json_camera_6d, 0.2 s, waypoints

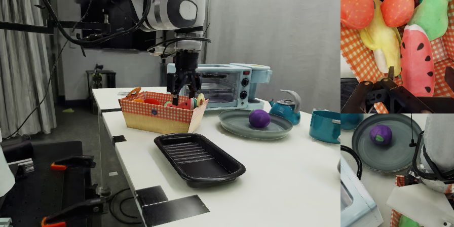R 44 -36 745, -6 96 27, 73 -14 66, 74. Camera 271, 4 -96 -28
{"arm": {"position": [0.044, -0.036, 0.745], "rotation": [-0.678, -0.238, 0.696, 0.733, -0.144, 0.665], "gripper": 0.074}}

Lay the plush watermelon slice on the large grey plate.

{"arm": {"position": [0.043, -0.017, 0.747], "rotation": [-0.680, -0.230, 0.696, 0.732, -0.157, 0.663], "gripper": 0.075}}
